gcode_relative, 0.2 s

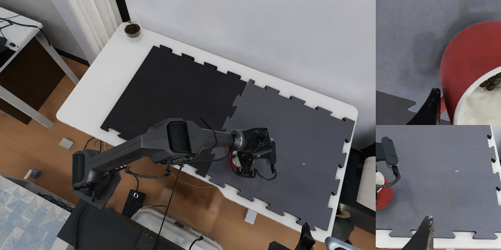R 100 -309 357, 76 1 -65, 4 -100 2, 88. L 270 -95 104, -2 3 -100, -94 -34 1, 88. Camera 6 -2 964, 33 15 -93, 41 -91 0

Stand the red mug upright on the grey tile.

T1 G91 G1 X0.0 Y0.0 Z0.0 A0.0 B0.0 C0.0 S87.6
T2 G91 G1 X-0.3 Y1.5 Z-7.1 A0.0 B0.0 C0.0 S47.9
